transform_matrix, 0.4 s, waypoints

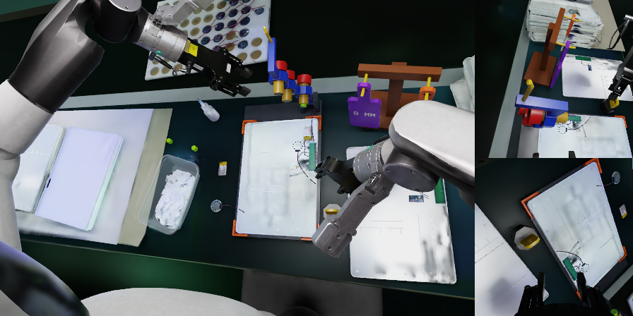R 312 -135 127, 6 49 -87, 43 77 46, 44. L 489 35 219, -9 -62 -78, -98 -8 18, 40. Camera 145 -199 773, 29 36 -89, 11 -93 -34
right matrix: -0.898 0.434 0.065 0.312 0.408 0.772 0.487 -0.135 0.162 0.464 -0.871 0.127; gripper: 0.044
left matrix: 0.178 -0.980 -0.091 0.489 -0.783 -0.085 -0.616 0.035 0.596 0.180 -0.783 0.219; gripper: 0.040

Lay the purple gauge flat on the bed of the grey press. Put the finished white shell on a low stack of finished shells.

right matrix: -0.625 0.682 0.379 0.342 0.653 0.191 0.733 -0.149 0.428 0.706 -0.565 0.138
left matrix: -0.404 -0.905 -0.131 0.435 -0.808 0.420 -0.412 0.056 0.428 -0.061 -0.902 0.183
